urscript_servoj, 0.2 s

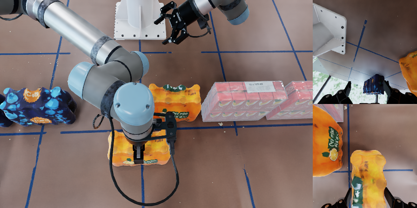R joints 46 -18 45 -81 120 -35, 691 -18 146, 0 0 -100, 100 -2 0, 84. L joints -20 -103 -112 -150 -104 157, 275 71 200, 7 -74 -67, 93 29 -23, 88. Camera 852 -4 791, -42 7 -90, 6 100 5
servoj([0.8010, -0.3128, 0.7806, -1.4224, 2.0862, -0.6044]) # right
rq_move(11) # right
servoj([-0.3468, -1.7955, -1.9491, -2.6179, -1.8187, 2.7421]) # left
rq_move(0) # left

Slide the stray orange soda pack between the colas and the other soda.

servoj([0.8040, -0.3229, 0.7922, -1.4273, 2.0890, -0.6080]) # right
rq_move(64) # right
